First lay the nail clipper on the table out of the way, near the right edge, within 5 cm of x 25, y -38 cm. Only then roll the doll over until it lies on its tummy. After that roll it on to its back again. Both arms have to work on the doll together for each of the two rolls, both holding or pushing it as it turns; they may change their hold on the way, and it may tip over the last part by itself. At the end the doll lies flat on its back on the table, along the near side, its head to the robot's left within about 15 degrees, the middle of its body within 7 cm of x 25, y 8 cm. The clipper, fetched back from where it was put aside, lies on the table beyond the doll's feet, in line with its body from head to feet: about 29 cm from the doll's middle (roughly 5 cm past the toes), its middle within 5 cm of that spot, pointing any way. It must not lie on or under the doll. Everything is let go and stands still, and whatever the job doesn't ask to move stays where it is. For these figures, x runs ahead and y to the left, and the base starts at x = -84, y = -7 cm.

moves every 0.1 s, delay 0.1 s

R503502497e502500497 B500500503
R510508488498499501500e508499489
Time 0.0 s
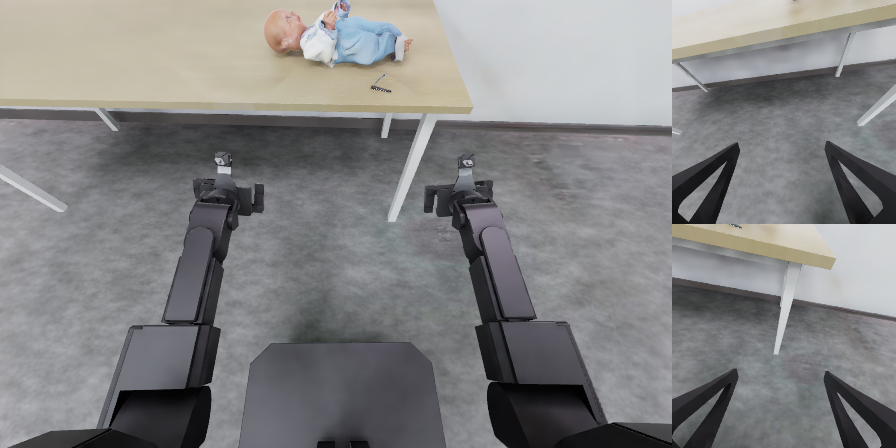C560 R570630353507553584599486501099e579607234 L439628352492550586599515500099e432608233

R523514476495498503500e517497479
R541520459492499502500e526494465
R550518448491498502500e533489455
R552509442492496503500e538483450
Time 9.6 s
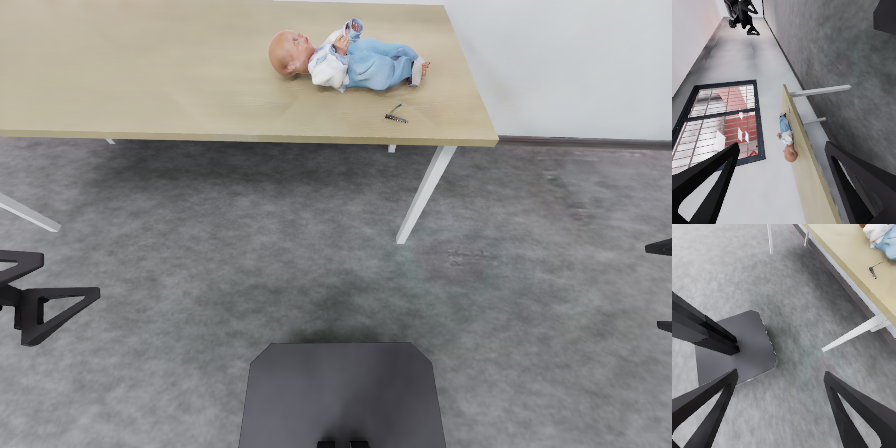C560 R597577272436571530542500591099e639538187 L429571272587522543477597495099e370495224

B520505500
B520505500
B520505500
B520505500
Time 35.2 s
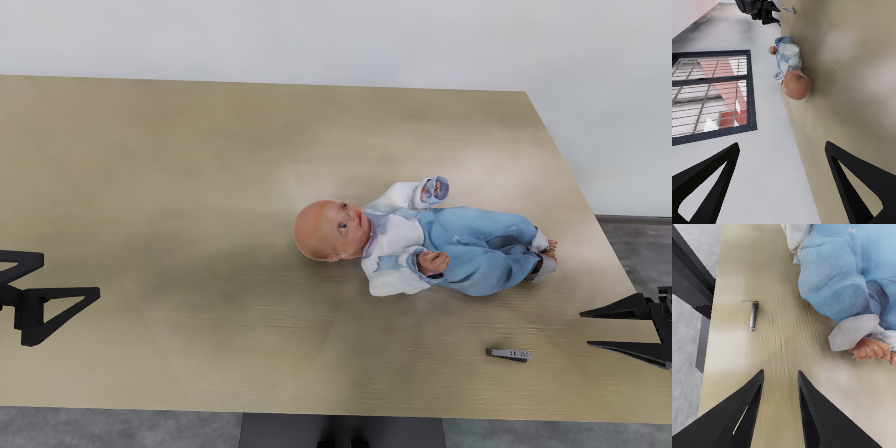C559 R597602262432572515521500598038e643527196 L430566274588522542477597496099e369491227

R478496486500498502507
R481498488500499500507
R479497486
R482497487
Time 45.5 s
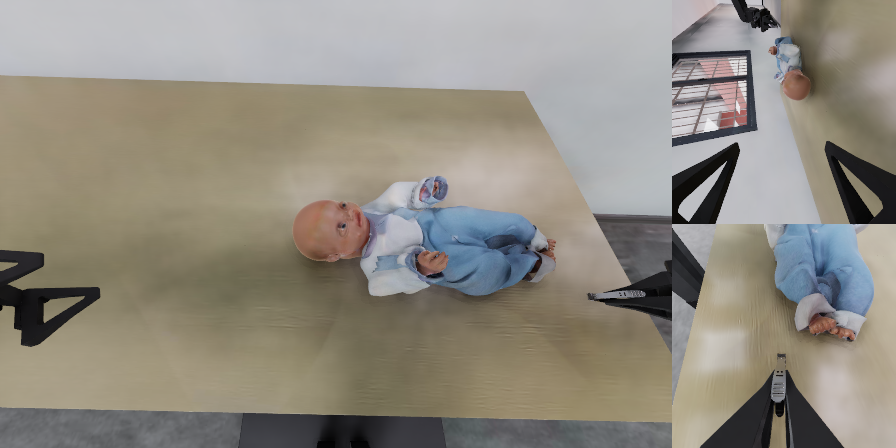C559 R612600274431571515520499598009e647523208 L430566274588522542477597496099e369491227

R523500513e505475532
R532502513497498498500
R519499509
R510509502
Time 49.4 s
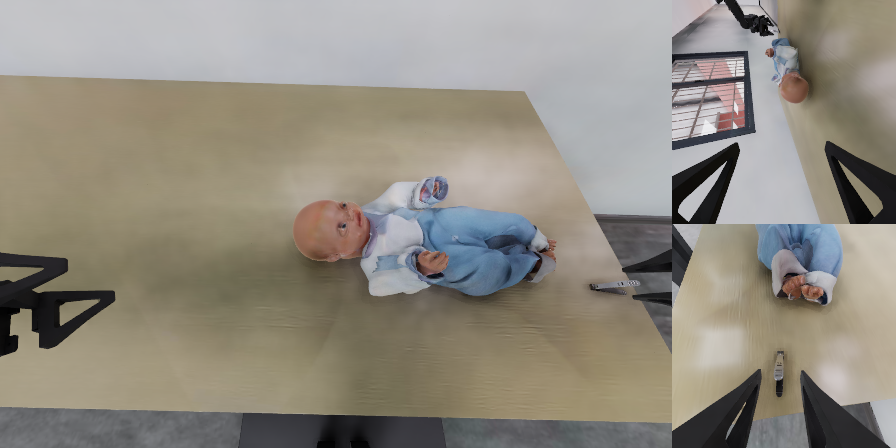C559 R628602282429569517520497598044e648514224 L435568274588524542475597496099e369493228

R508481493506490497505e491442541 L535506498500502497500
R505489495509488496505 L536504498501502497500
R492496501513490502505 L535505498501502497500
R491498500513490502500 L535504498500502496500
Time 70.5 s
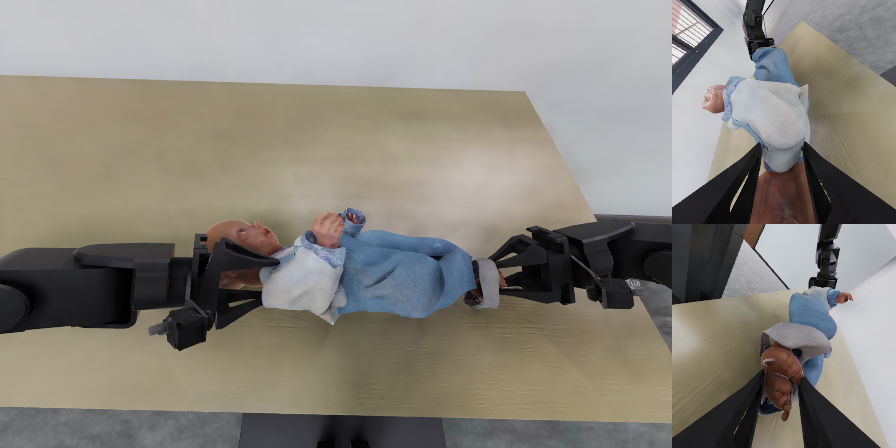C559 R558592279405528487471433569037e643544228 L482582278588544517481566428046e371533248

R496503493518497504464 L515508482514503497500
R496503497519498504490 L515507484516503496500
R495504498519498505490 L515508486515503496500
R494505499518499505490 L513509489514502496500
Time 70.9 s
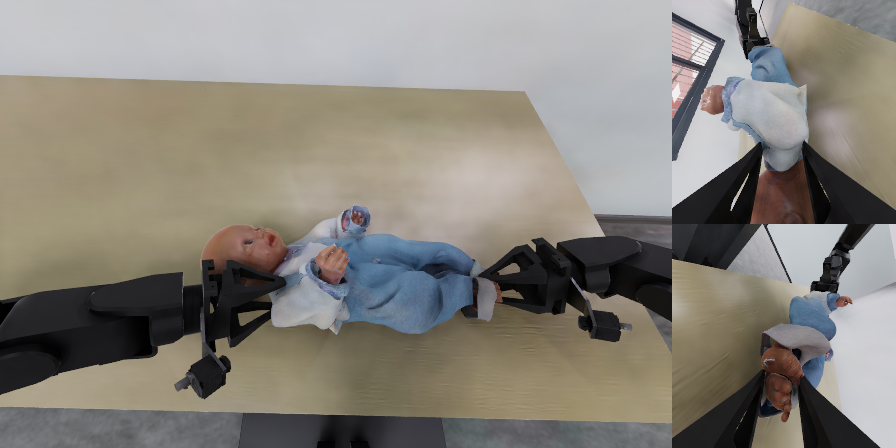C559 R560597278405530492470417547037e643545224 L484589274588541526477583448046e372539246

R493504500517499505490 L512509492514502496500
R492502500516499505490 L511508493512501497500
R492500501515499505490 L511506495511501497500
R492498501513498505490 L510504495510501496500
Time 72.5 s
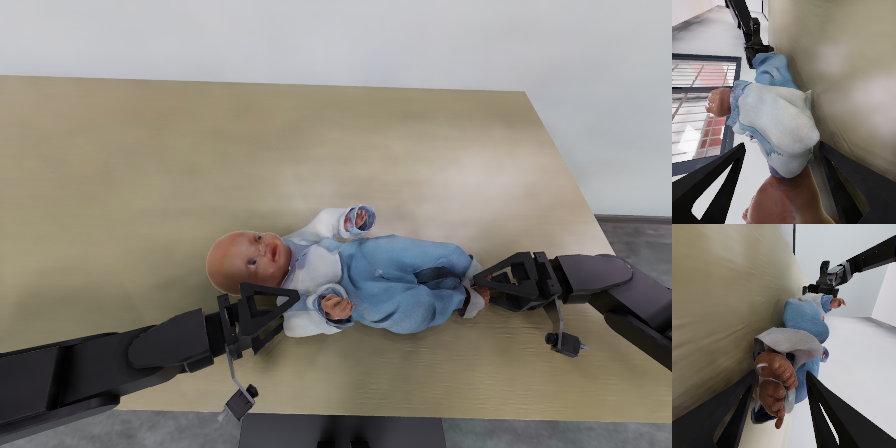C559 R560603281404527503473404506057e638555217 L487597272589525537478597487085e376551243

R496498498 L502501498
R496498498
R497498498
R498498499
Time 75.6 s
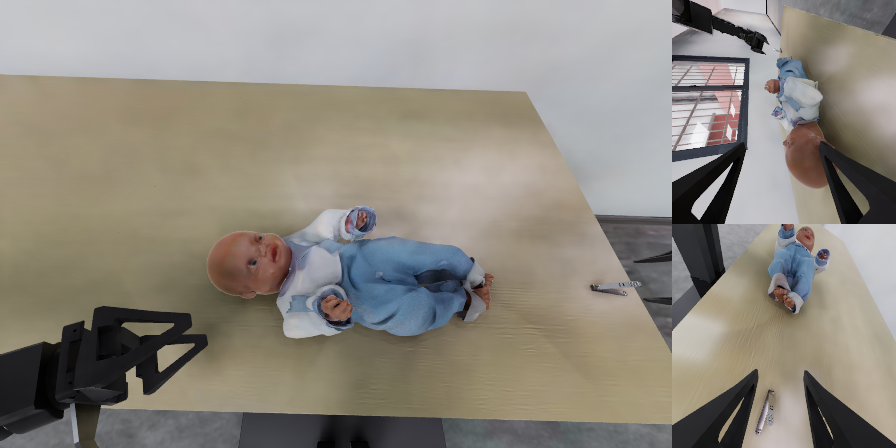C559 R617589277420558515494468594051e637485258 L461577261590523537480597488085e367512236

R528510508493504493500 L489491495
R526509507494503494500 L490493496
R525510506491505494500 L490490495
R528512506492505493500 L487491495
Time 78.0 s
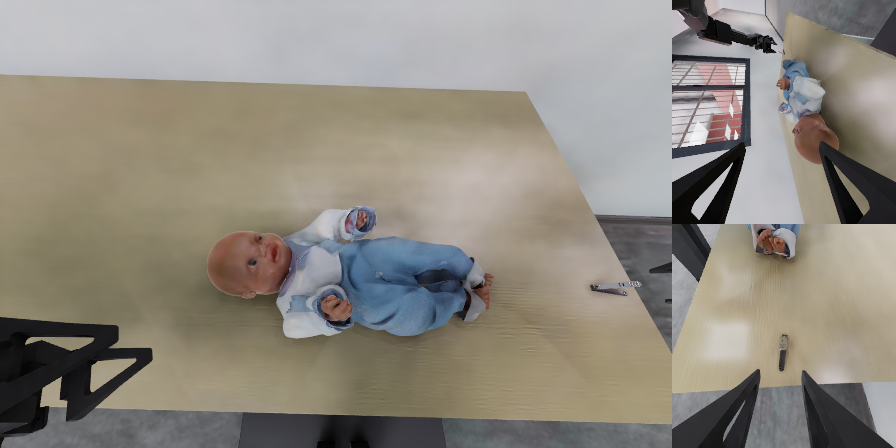C559 R636600279430571508512500599047e635496268 L452567257590525536479597487085e369494235

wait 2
R491509501500504500500
R483516502500507500500
R481513498500505503500
R480512491498503504500
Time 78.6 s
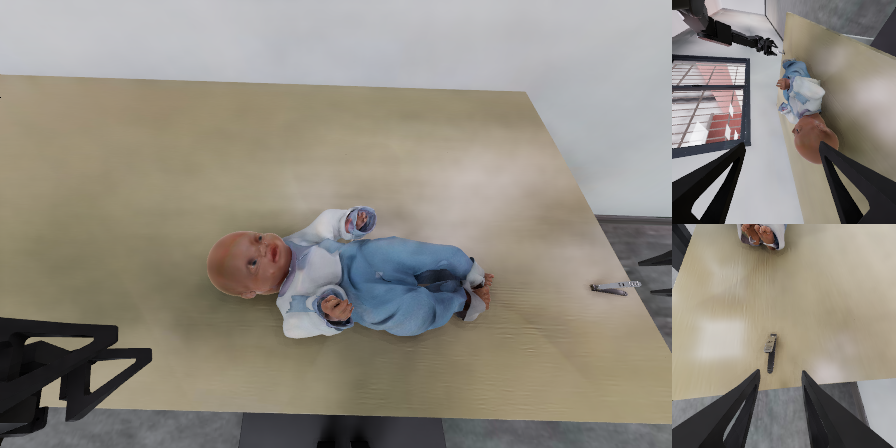C559 R635603282433573513516497599047e634496268 L452567257590525536479597487085e369494235

R482511493498502502500
R480509496499501503500
R483507496499501503500
R490509494
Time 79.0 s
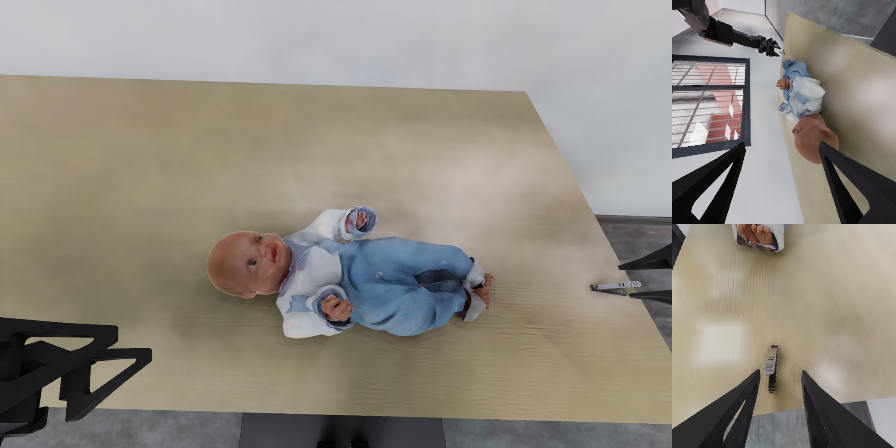C559 R629606282432572514518498598047e635498269 L452567257590525536479597487085e369494235

R493509494
R496508494
R498506496
R498507496
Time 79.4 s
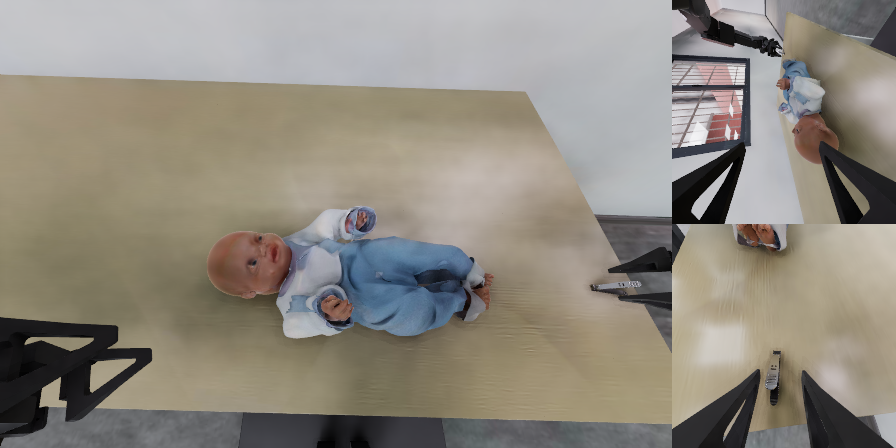C559 R627608282431571513518499598047e635500269 L452567257590525536479597487085e369494235

R500507496e505507494
R501506496e505506493
R502506496
R501507494
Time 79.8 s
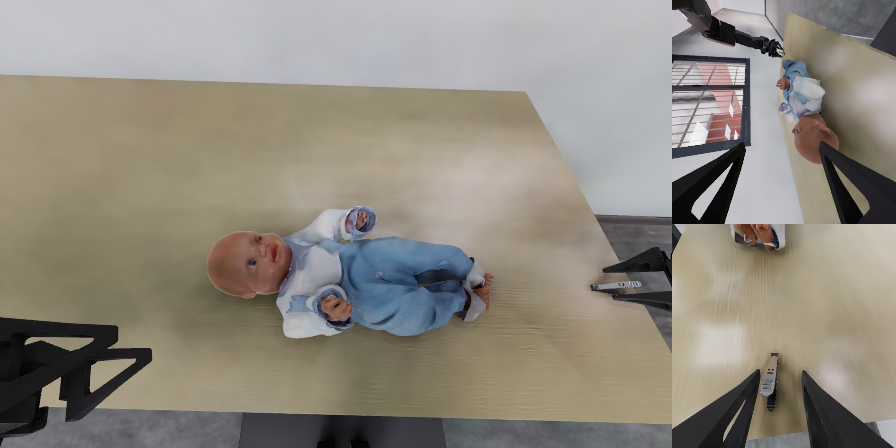C559 R626610282431571514518499598047e636501268 L452567257590525536479597487085e369494235

R501505495
R501503496
R501502496
R501502496
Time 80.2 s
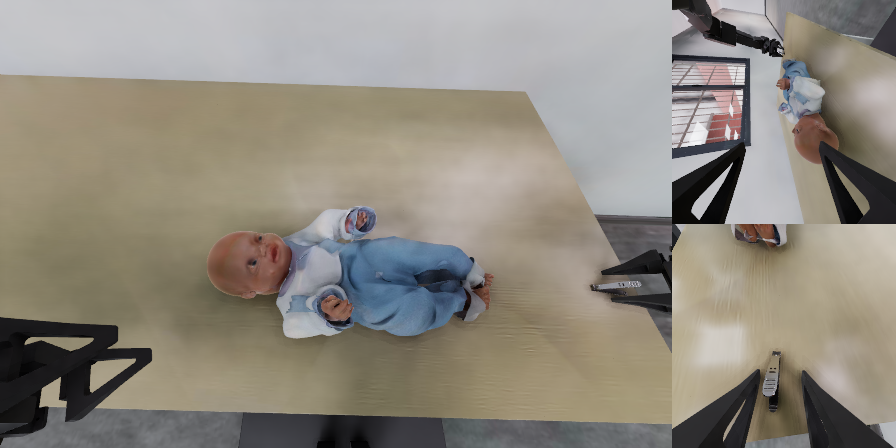C559 R627611282431571513518499598047e636502269 L452567257590525536479597487085e369494235

R501502496
R501502496
R501501497
hold
hold
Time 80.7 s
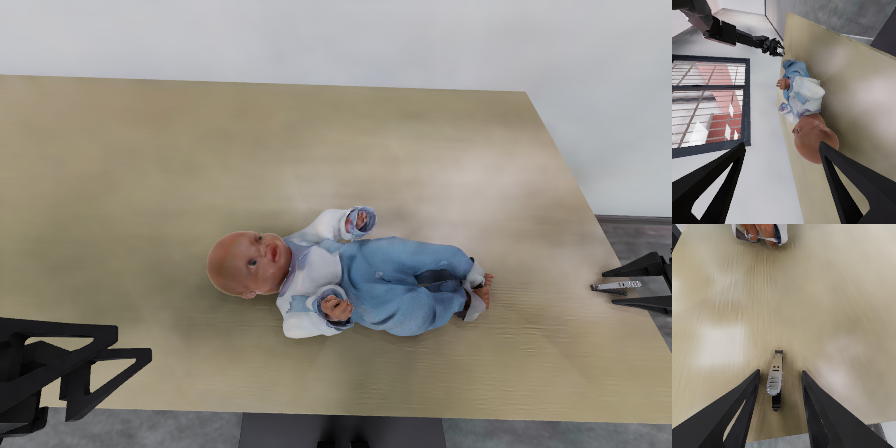C559 R627611281431571513518500598047e636503268 L452567257590525536479597487085e369494235

hold
R500500499500500500495
R500500500500500500495
R499500501500500500492
R500500501500500500492
R500500501500500500492
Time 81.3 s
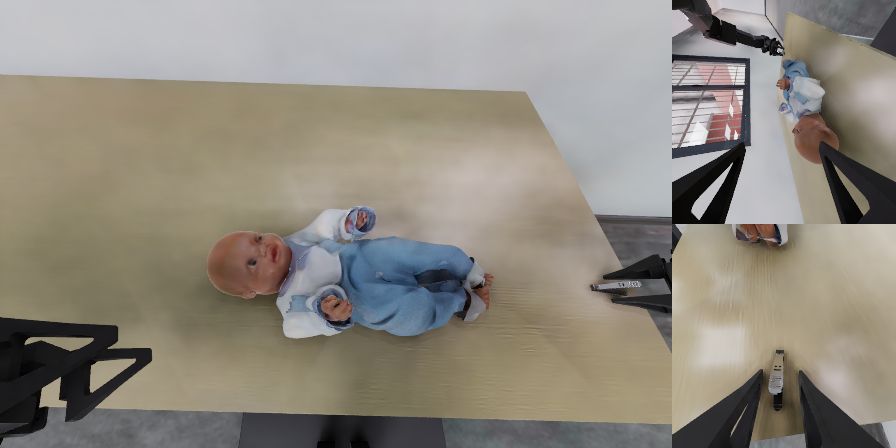C559 R627611281430571513519500598038e636503268 L452567257590525536479597487085e369494235

R500500501500500500492
R500500500500500500492
R500500501500500500492
R499500501500500500492
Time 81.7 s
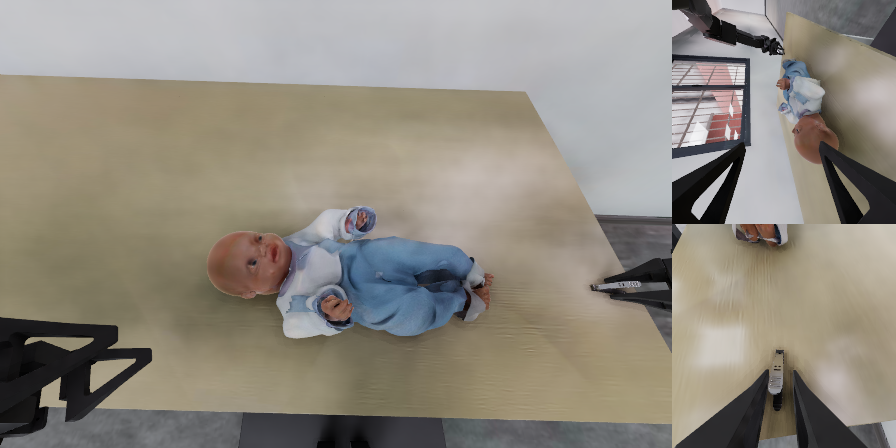C559 R627611281430571513519500598026e636503268 L452567257590525536479597487085e369494235

R500500500500500500492
R500500500500500500492
R500500500500500500492
R500500500500500500494
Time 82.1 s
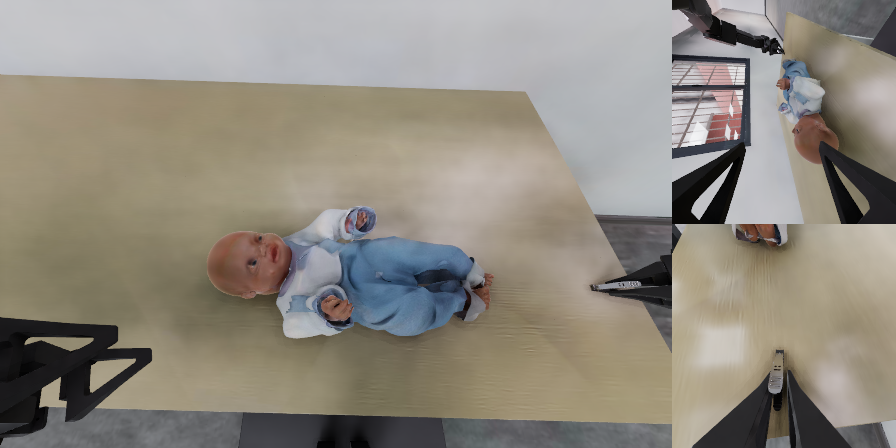C559 R627611281430571513519500598013e636503268 L452567257590525536479597487085e369494235

R500500500500500500495
R500500500500500500495
R500500501500500500495
R500500501500500500495
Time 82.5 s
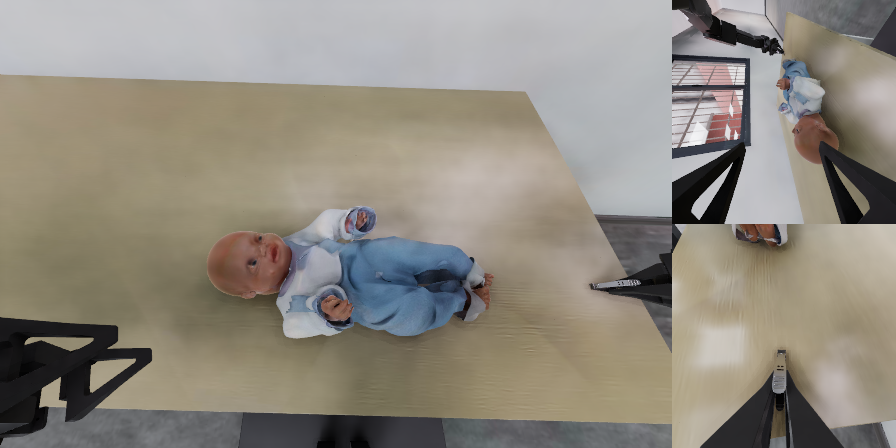C559 R627611281430571513519500598009e636503268 L452567257590525536479597487085e369494235

R500500500500500500506
hold
hold
hold
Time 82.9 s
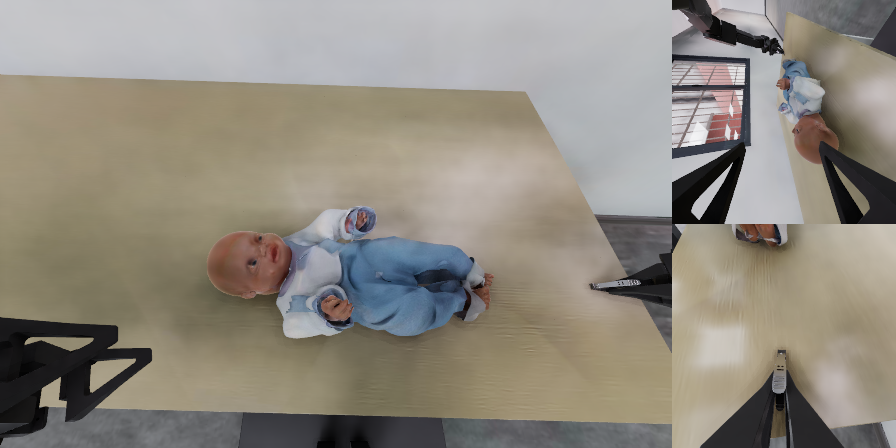C559 R627611281430571513519500598009e636501267 L452567257590525536479597487085e369494235

R499482500
R497463501
R480465506
R464481501
R458489495498499503500
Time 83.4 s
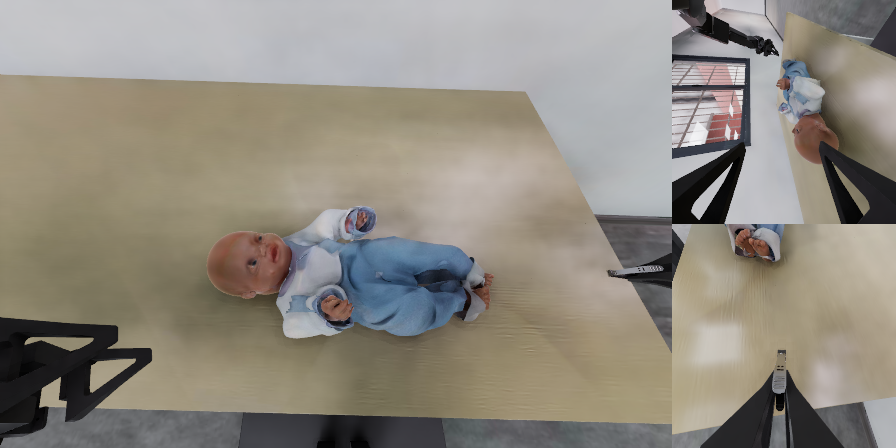C559 R626601283433573515520498598009e636492264 L452567257590525536479597487085e369494235

R457490500500498503500e500488494
R457493503500498503500e500493495
R453495504501499504500
R454496502501499503500
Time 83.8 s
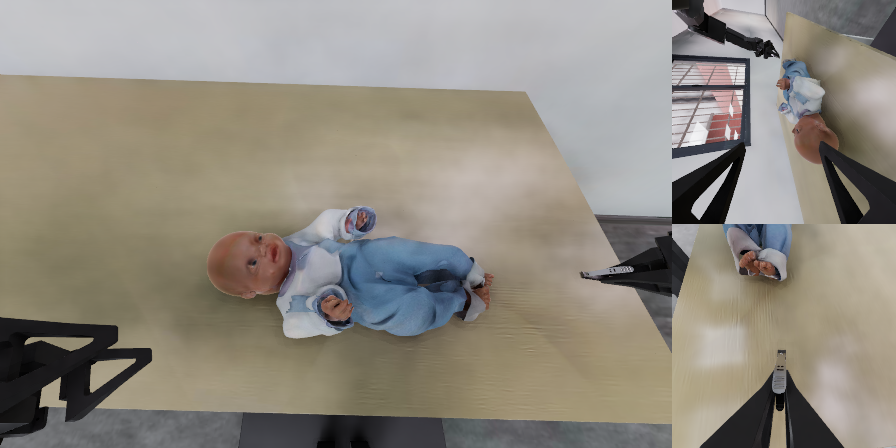C559 R612600283433573514520499598009e635489263 L452567257590525536479597487085e369494235

R453496501500499504500
R453496500499498504500
R454500498499498503500
R456501497499498502500e499508507
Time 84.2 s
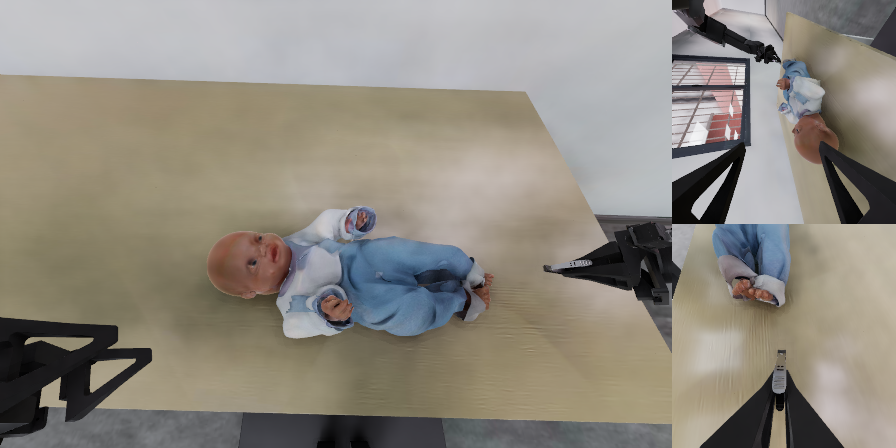C559 R597600286433572516521498598009e635489264 L452567257590525536479597487085e369494235

R460502495498498503500e499509507
R472508496499498504500
R484515495
R492517496
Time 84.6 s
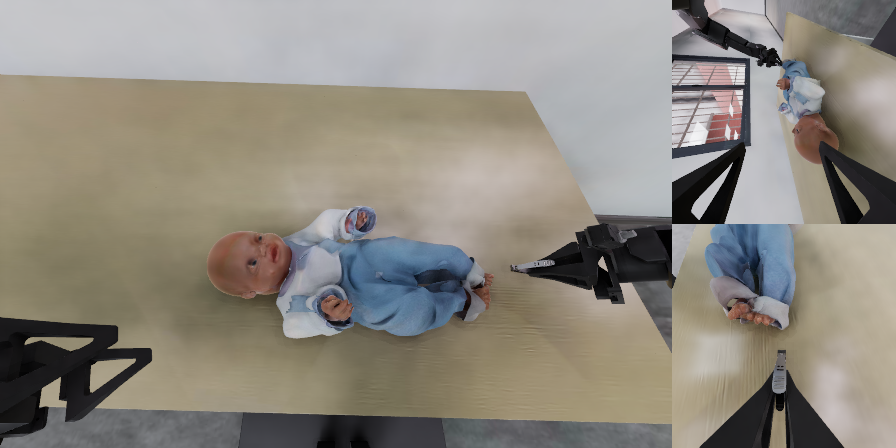C559 R585602286431571515520499598009e634493268 L452567257590525536479597487085e369494235

R494513499
R498508501
R498507500
R499507501
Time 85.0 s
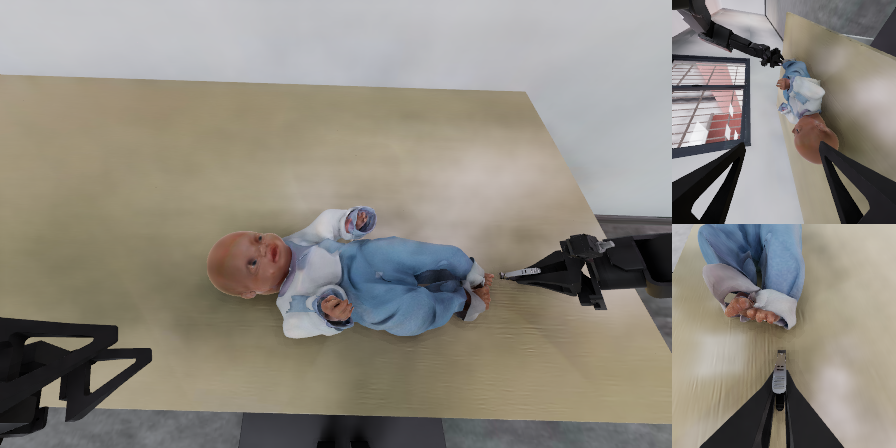C559 R583607285431571514519500598009e633497271 L452567257590525536479597487085e369494235

R499509499
R499506500
R499506500
R499506501
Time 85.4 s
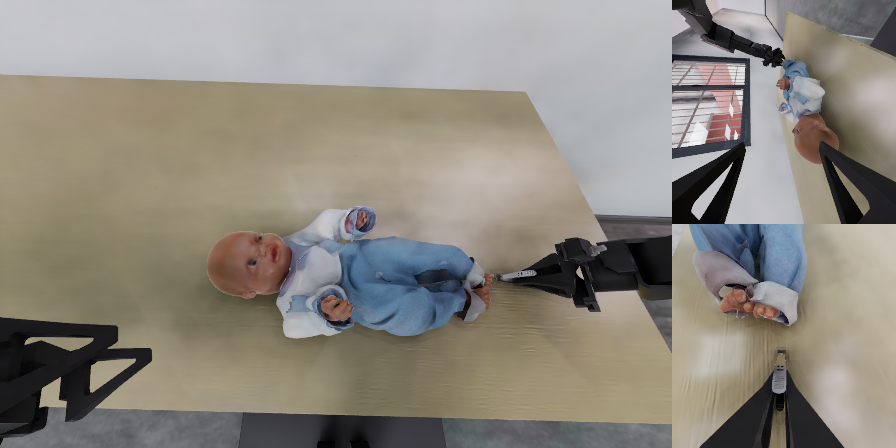C559 R583609285431571514519500598009e632499273 L452567257590525536479597487085e369494235

R499507500
R499504500
R499501500
R499500501
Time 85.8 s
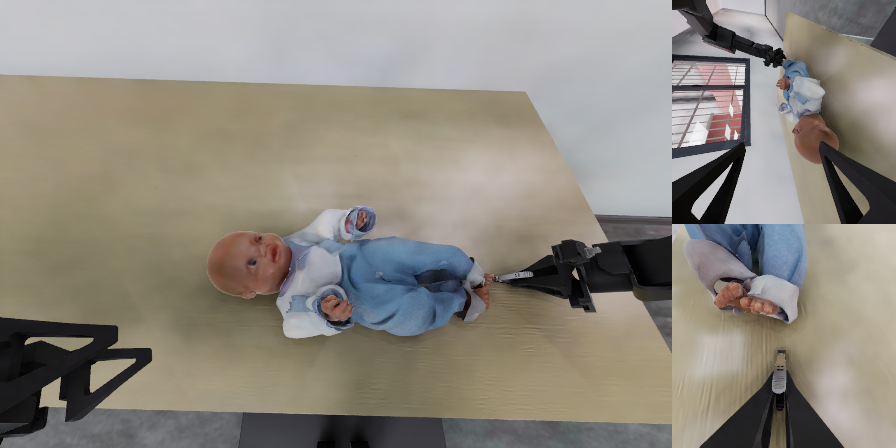C559 R583611285431571513519500598009e632501274 L452567257590525536479597487085e369494235

hold
hold
hold
hold
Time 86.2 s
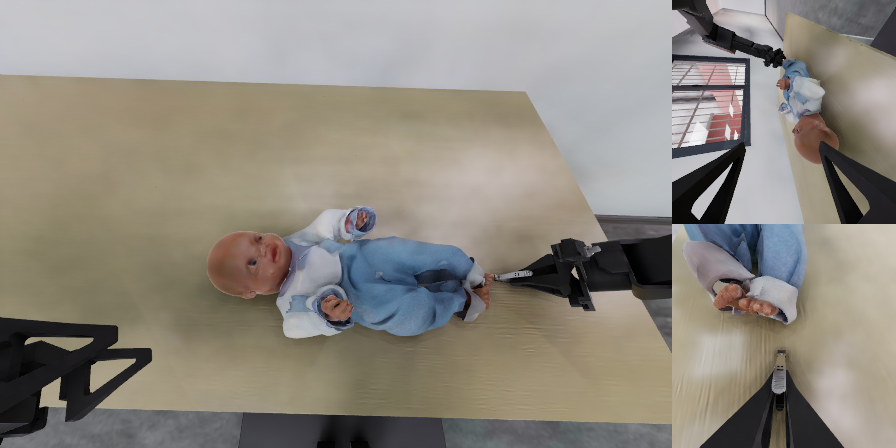C559 R583611285431571513519500598009e632501274 L452567257590525536479597487085e369494235

hold
R500501500500500500537
R500501500500500500537
R500501499500500499525
R500500500500500500506
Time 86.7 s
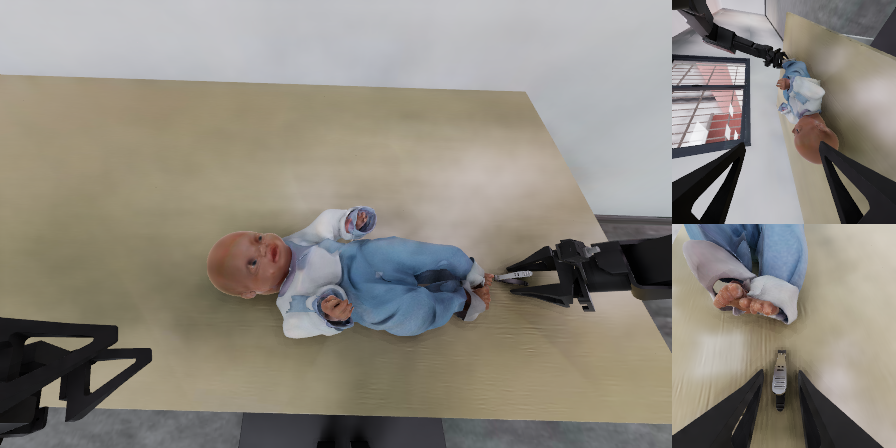C559 R583611285430571513518500598042e632501274 L452567257590525536479597487085e369494235

hold
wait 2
R508487498
R515473496
R521463502
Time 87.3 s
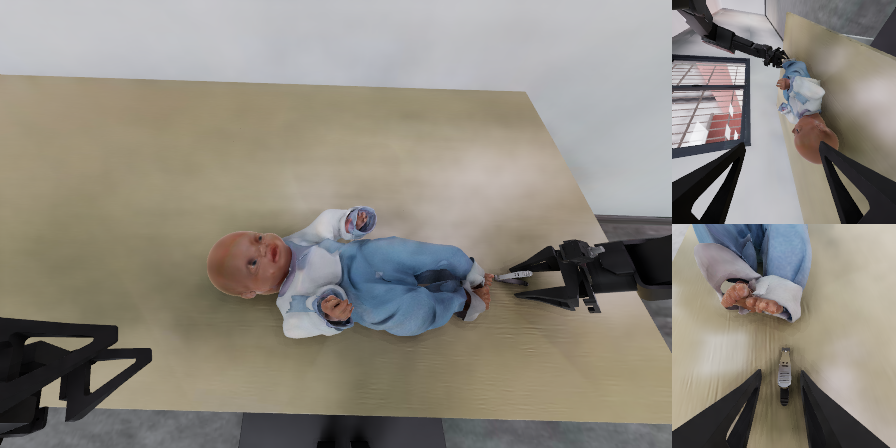C559 R585609284431571511518501598044e632498272 L452567257590525536479597487085e369494235

R519463498
R523465494
R526465494e506470464
R528465495e501469470
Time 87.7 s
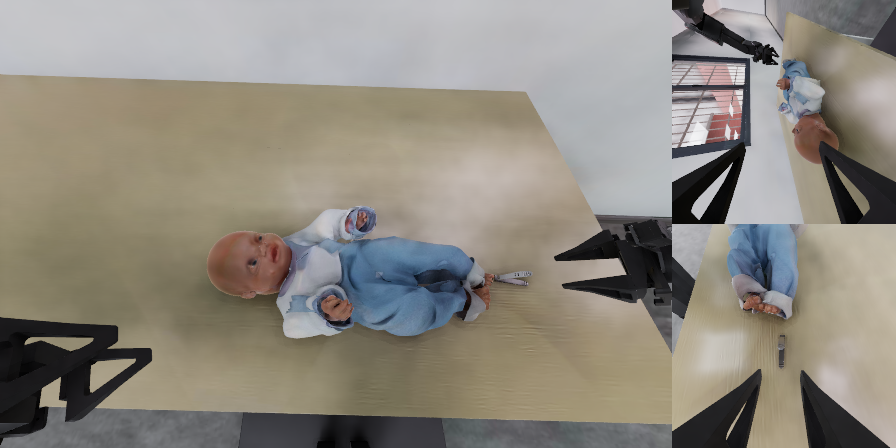C559 R595594283431571512518501598044e635485260 L452567257590525536479597487085e369494235

R530466497
R522482498
R512494502501501497500
R501499502
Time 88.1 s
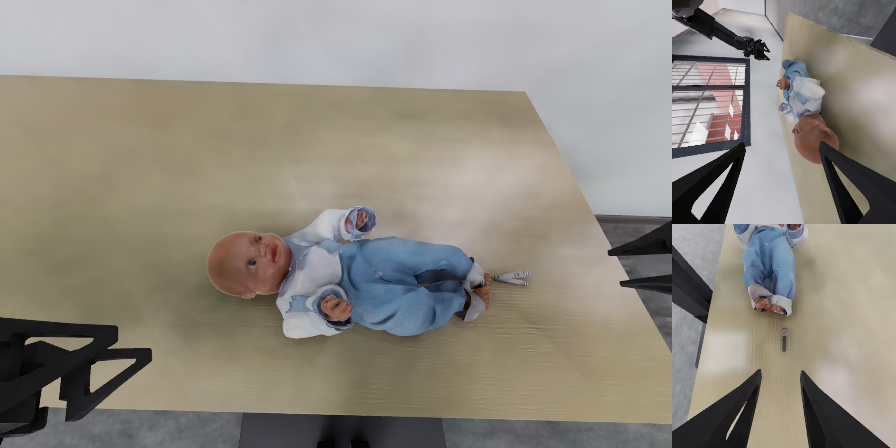C559 R604584281430571513519500598044e634475253 L452567257590525536479597487085e369494235

hold
hold
hold
hold
hold
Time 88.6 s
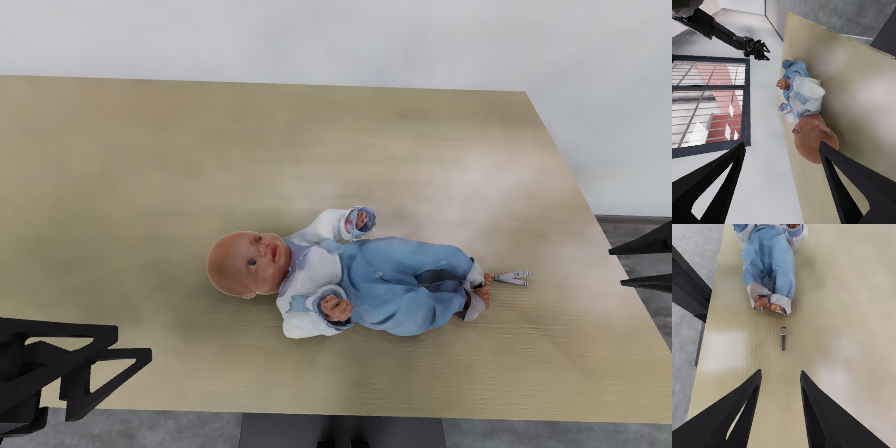C559 R604584281431571513519500598044e634475253 L452567257590525536479597487085e369494235

hold
hold
hold
hold
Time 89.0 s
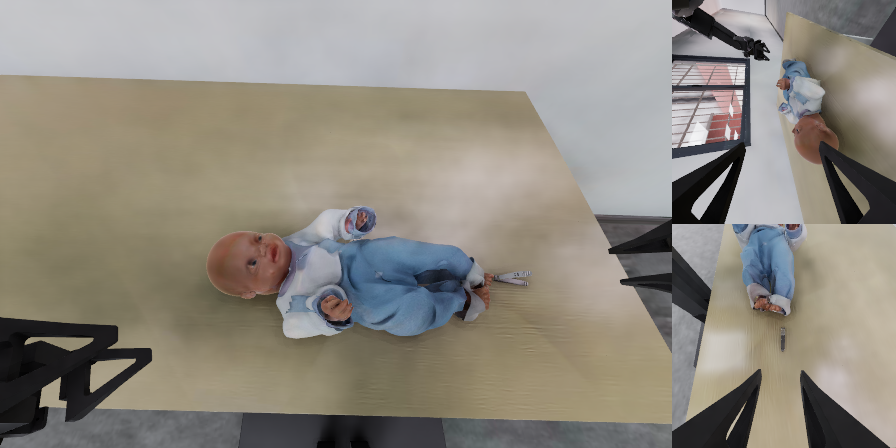C559 R604584282431571514519500598044e634475253 L452567257590525536479597487085e369494235

hold
hold
hold
hold
